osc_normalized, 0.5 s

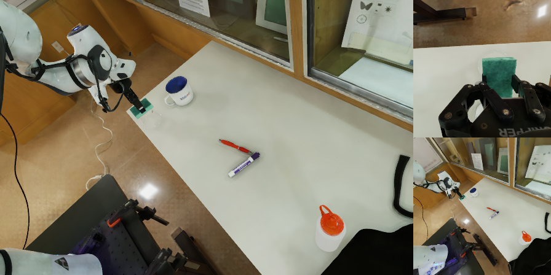R 451 411 105, -4 -1 -100, 10 100 -1, 49. Camera 386 -393 700, 17 60 -78, 70 -63 -33

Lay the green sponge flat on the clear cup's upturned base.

[0.000, 0.000, 0.004, -0.002, 0.001, -0.005, 0.79]
